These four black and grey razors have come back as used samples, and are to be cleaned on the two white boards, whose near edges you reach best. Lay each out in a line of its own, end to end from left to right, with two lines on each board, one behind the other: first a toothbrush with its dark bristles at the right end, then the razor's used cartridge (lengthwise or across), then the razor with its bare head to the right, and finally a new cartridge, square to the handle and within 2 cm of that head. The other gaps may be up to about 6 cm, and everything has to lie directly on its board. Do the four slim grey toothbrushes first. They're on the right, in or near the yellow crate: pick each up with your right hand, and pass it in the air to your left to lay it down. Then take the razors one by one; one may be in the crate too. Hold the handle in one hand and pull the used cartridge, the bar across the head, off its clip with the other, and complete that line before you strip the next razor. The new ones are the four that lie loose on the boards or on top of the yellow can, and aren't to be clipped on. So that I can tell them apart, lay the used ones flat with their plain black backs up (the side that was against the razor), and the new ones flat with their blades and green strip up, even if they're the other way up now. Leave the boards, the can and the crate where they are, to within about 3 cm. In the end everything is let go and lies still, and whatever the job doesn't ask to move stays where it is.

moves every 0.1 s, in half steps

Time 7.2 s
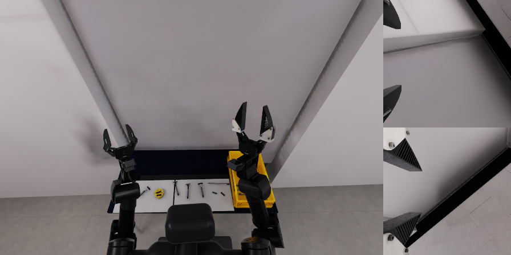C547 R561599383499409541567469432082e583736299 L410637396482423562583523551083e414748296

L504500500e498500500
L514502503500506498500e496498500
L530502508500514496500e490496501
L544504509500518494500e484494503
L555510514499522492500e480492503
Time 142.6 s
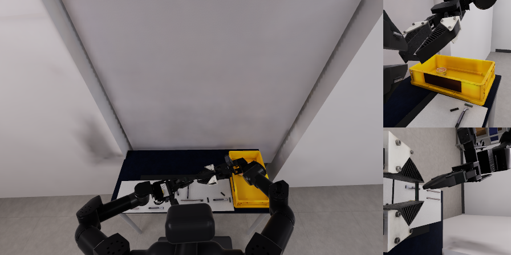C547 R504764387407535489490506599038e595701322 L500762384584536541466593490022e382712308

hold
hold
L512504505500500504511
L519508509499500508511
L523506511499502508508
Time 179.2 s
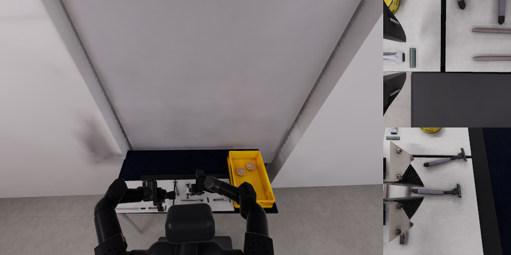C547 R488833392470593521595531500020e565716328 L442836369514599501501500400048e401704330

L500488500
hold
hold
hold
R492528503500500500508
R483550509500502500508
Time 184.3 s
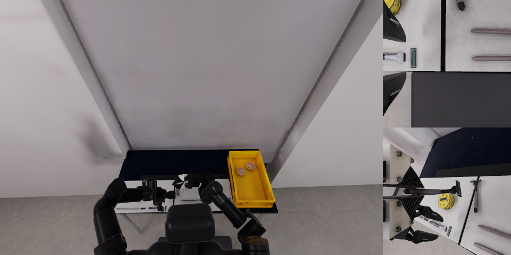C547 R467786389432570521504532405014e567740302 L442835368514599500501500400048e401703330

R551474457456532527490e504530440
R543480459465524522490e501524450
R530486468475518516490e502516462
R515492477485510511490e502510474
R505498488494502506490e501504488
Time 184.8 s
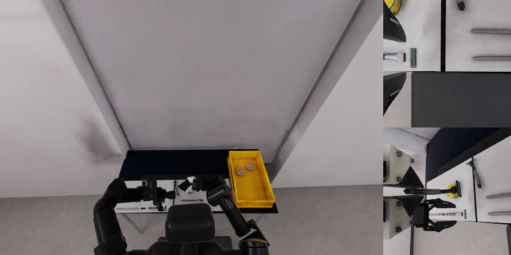C547 R476782382425564517485508401014e568744293 L442835368514599500501500400048e401703329

R500500494
hold
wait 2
L516502495498498494500e498506498
L559504480493496480500e495520490
L613500463487490459500e487540477
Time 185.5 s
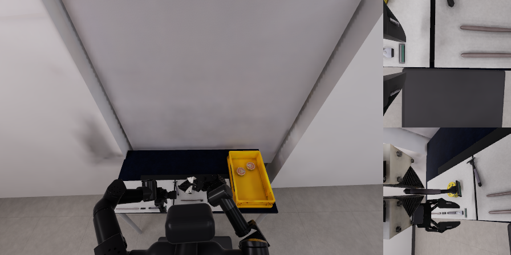C547 R476782381425564516485507401014e568744292 L447835367520598498502498400048e400704329

L649486459484484441500e482556465
L656460472486478429500e477564452
L641432495491472423500e472566442
L603410523497468426500e470562434
L553398547502466430500e470556428
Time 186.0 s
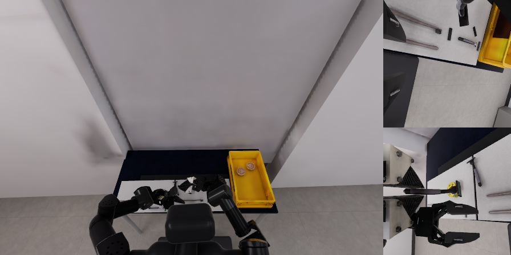C547 R476782381424564516485507401014e568744292 L485818363579561502517481403048e393720314

L504394562508466436500e470548428
L462406566513466449500e472536432
L440422558515470461500e476524440
L439442542514476475500e481516455
L456466525509484487500e488508471
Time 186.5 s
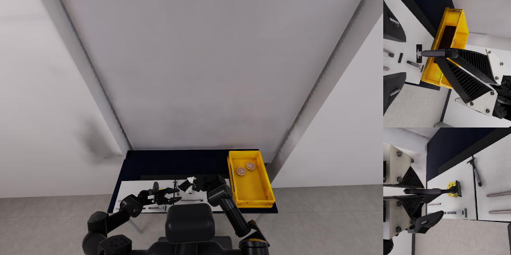C547 R476782381424564516485507401014e568744292 L475797377592527528533482407048e387727300

L481486509504494494500e497504488
L498498502
hold
hold
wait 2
L520506507e512508507
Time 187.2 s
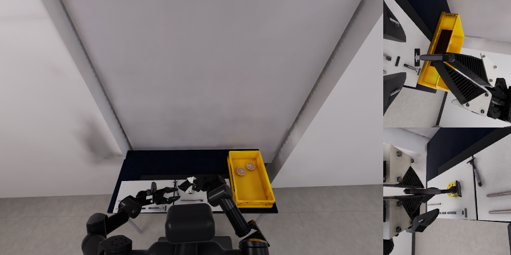C547 R476782381424564516485507401014e568744292 L475796378592525530534483408048e387728299

L555514518e535520520
L565516518e541522525
L533508510e521510513
L502506504
L496504502
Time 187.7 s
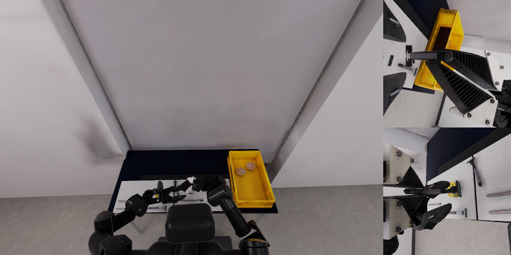C547 R476782381424564516485507401014e568744292 L484798380593524529534483407048e393732303

hold
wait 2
L516506507500500502510
L533512514500502504510
L537508512500502502508
L525506510
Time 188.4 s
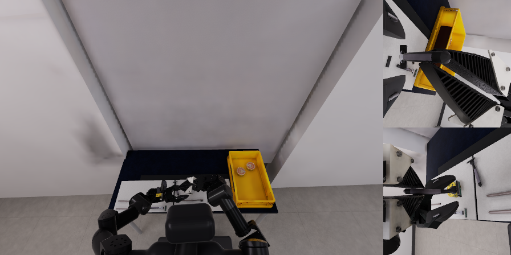C547 R476782381424564516485507401014e568744292 L489800382592526529534483407058e396733305

L510506505500500500460
L504502500500500500460
L500500500500500500460
L502500500500500500463
L502500500500500500463
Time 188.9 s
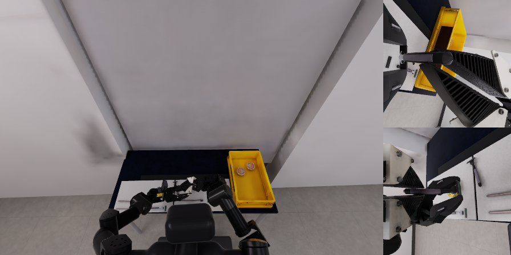C547 R476782381424564516485507401014e568744292 L490801383592526529534483407038e398733305

L502500500500500500463
L508504501
L514510503
L518512503
L514514503
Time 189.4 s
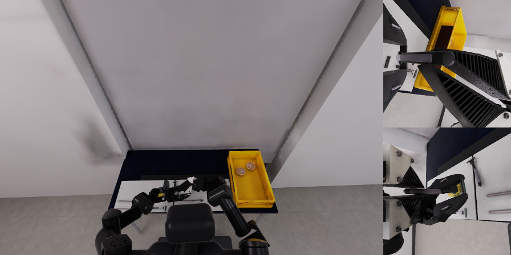C547 R476782381424564516485507401013e568744292 L492802383592526529534483407038e400734306

L510512503
L510510501
L512510499
L512510499
L510510499
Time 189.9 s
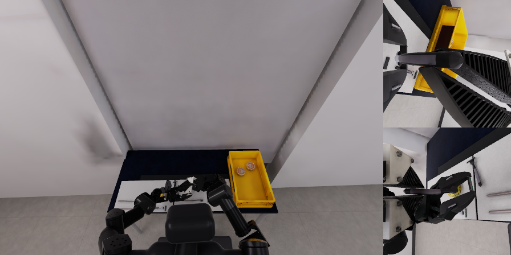C547 R476782381424563516485507401013e568744292 L495805384592526529534483407038e403736307

L506508498
L502504498
hold
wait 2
R502494502500500498490e502496506
R506478506503500490490e510488525
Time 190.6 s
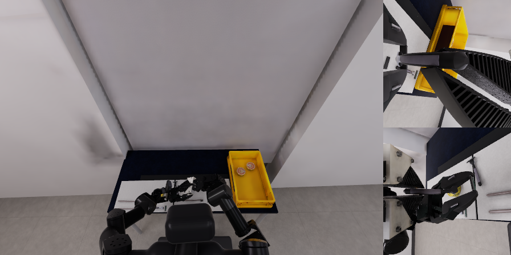C547 R476781381425565516485507401013e568743294 L496805384592526529534483407038e404736307

R515458509505498482490e523474548
R527436514507496478490e534458564
R541426519510498475490e539444575
R549422519512502473490e543436575
R553426513512506473490e544432569
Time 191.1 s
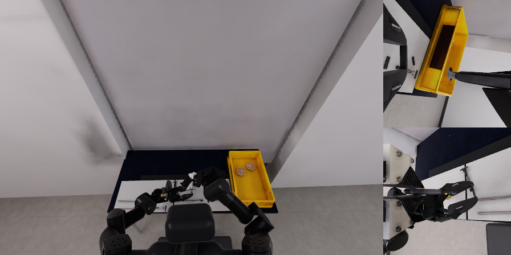C547 R482770381438576517487512402013e575734307 L496805384592526529534483407038e404736307

R556434510510508477490e538434559
R548446507509506483490e533444542
R534466508507504490490e522462525
R518484507504502496490e511482511
R508496506
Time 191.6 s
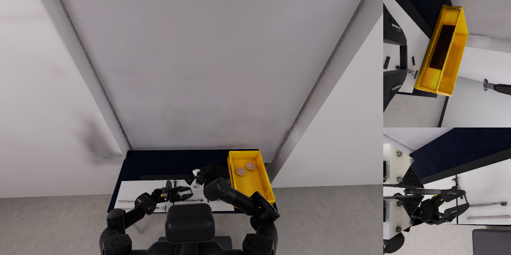C547 R490759381449582524485519403013e581724316 L496805384592526529534483407038e405737307

R504500502
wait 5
L508506495500502502490e504502502
L533526482497508510490e516504507
L564552464493514520490e533506516
L585568451492520528490e547506523
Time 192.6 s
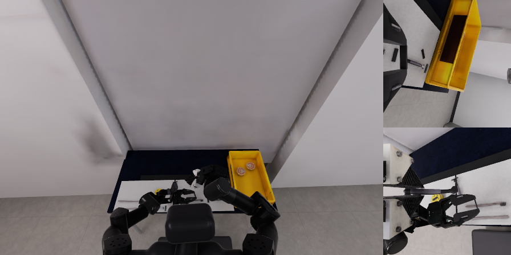C547 R491759382449583524485519403013e582724316 L504814378590537521529484406038e409737309

L592578442496526536490e558506528
L588582443501526540490e566504528
L575578455507526545490e570500529
L558570468513524549490e572496527
L543554491517518547490e567494524
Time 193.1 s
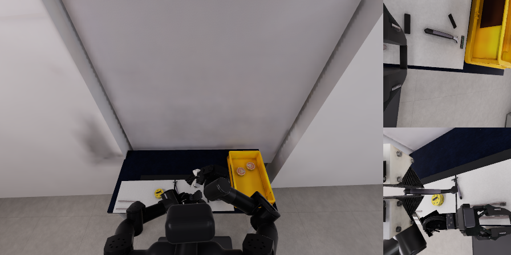C547 R491759382449583524485519403013e582724316 L523835366571571506511497401038e426738316

L532536506522516539490e563492520
L523518515522512533490e553490515
L509512521518508527490e539492513
L509500517513504515490e524494508
L503498508506500504490e508498503
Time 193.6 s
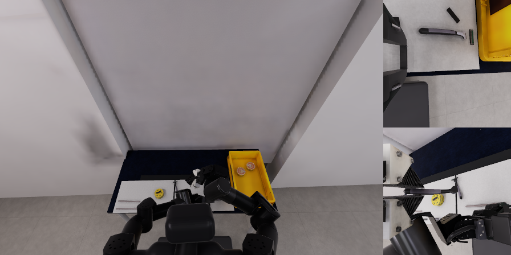C547 R491759382449583524485519403013e582724316 L528839369554584512501513401038e438737319

L496500504
L498500504
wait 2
L498510502500500502490
L498520502500500504490
L498524500500500506490
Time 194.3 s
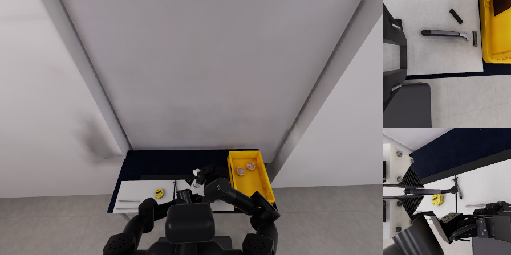C547 R491759382449583524485519403013e582724316 L527841370552585513502514401038e440737319

L496528498
L496518498500500502514
L494510498500500502512
L498502498500500502509
hold
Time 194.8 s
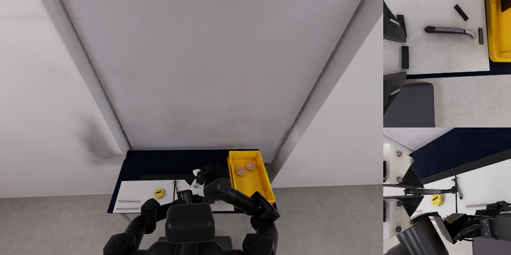C547 R491759382449583524485519403013e582724316 L527844370550586513501514401047e441737318

hold
hold
hold
L482466495
L461432489
L474446498
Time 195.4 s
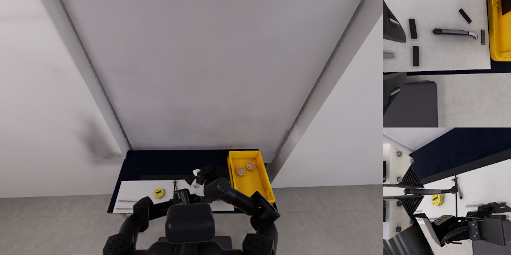C547 R491759382449583524485519403013e582724316 L521838369549586513502514401047e432735320

L504474500
L508494497
hold
hold
L459510515497498508500e492492507
L352530555490492527500e470468526
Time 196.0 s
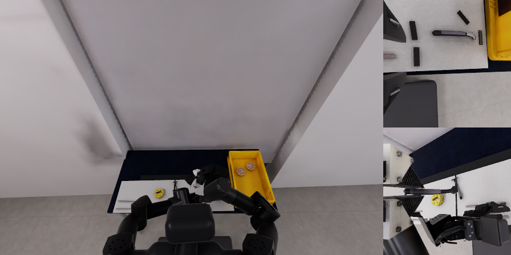C547 R491759382449583524485519403013e582724316 L516837369547588510501511401048e429733321

L215532606483480551500e447436545
L286514587492484538500e462454532
L262480593492476538500e458444531
L202446581479464543500e450424535
L258450585494470536500e456442523
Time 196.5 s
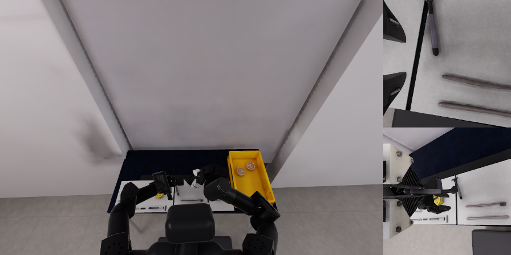C547 R491759382449583524485519403013e582724316 L448835392509600503522501402048e417718330

L322440557496474524500e469452516
L378450520491480513500e479462511
L400462532501484512500e482474505
L478490507
L506502496
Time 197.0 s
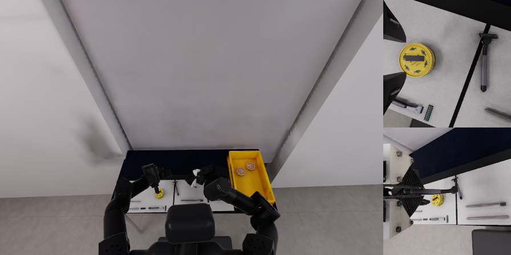C547 R491759382449583524485519403013e582724315 L427827397500600501533501406048e413712332

hold
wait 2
R506512504500502498490e498502500
R523546519501508492490e495514490
R548596531501516484490e492530475
R568644526500520476490e487546459
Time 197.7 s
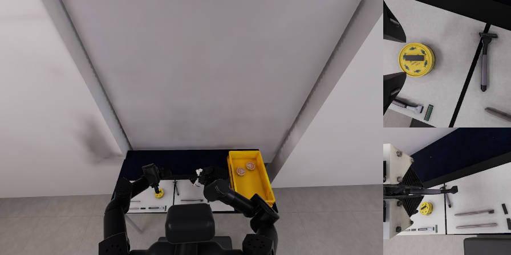C547 R497767387456584530479523405013e581726314 L427827397500600501533500406048e413712332

R590680510498520466490e483556445
R605702487499516458490e480560433
R615710459499512454490e481560421
R617702431497506452490e481556415
R608684411497498450490e481548415
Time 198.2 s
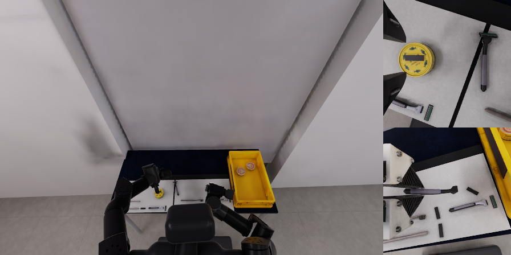C547 R529815387499592539479538410013e577740296 L427827397500600501533500406048e413712332

R590656404497490454490e483540419
R568624404494488462490e485530427
R549590419496488470490e488522443
R524554443497490482490e490512463
R504526470496496494490e495506484
